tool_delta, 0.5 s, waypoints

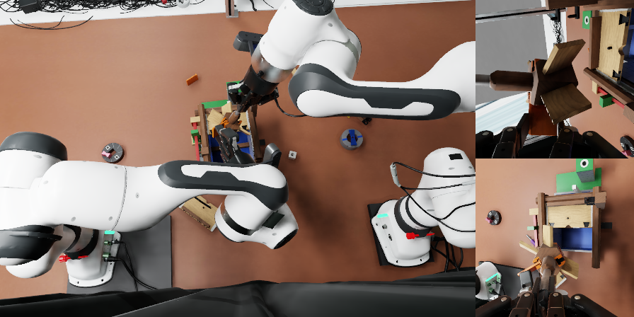R 4 737 418, -34 94 -3, 93 34 12, 13. L -60 819 381, -45 27 85, -6 94 -33, 37. Camera 1171, -1 94 35, 100 1 0

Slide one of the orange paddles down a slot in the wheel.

R500500500500500500487 L498507500500502500463
